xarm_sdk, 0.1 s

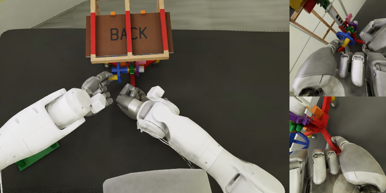R 524 85 40, 86 1 -51, 1 -100 1, 12, tips -45 -81 193, -43 -99 194, -28 -73 100, -8 -77 94, 10 -85 84. L 532 154 136, 70 -70 -16, -18 4 -98, 13, tips -45 82 191, -45 104 190, -28 77 99, -7 79 94, 11 85 83. Camera 170 35 1015, 32 1 -95, 2 -100 0
right.set_servo_cartesian([523.9, 85.1, 39.6, 179.0, -59.3, 1.5])
right.set_gripper_position(104)
right.move_thumb(-45.0, -80.9, 193.1)
right.move_index(-42.8, -98.7, 193.5)
right.move_middle(-28.2, -73.2, 99.6)
right.move_ring(-8.2, -77.1, 94.0)
right.move_little(10.1, -84.6, 84.0)
left.set_servo_cartesian([531.8, 154.0, 136.1, -99.1, -5.6, -134.3])
left.set_gripper_position(119)
left.move_thumb(-45.1, 82.0, 190.5)
left.move_index(-45.4, 103.9, 189.6)
left.move_middle(-28.2, 76.6, 99.0)
left.move_ring(-7.4, 79.0, 93.9)
left.move_little(11.1, 85.4, 83.4)

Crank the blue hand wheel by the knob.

right.set_servo_cartesian([524.1, 85.0, 39.6, 179.0, -59.3, 1.5])
right.set_gripper_position(0)
right.move_thumb(-45.2, -80.5, 193.3)
right.move_index(-42.9, -98.8, 193.5)
right.move_middle(-28.3, -73.3, 99.5)
left.set_servo_cartesian([533.9, 154.2, 140.2, -98.9, -5.5, -134.4])
left.set_gripper_position(0)
left.move_thumb(-45.6, 81.1, 191.0)
left.move_index(-45.4, 103.8, 189.6)
left.move_middle(-28.1, 76.6, 99.1)
left.move_ring(-7.5, 79.1, 93.8)
